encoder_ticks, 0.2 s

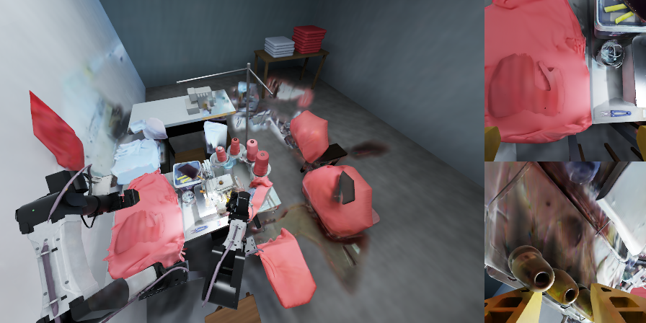R joints -30 58 10 7 -31 111, 263 -219 188, 82 13 -56, -50 65 -58, 34. L joints 12 77 97 -84 7 11, 274 207 431, 45 -3 -89, -1 -100 3, 94. Camera -83 -173 976, 57 -20 -80, -32 -95 0
1709,2709,2159,2132,1695,3314,34,2183,2928,3156,1088,2132,2169,94

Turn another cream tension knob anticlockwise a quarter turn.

1707,2713,2156,2141,1691,3335,28,2183,2928,3156,1088,2132,2169,94
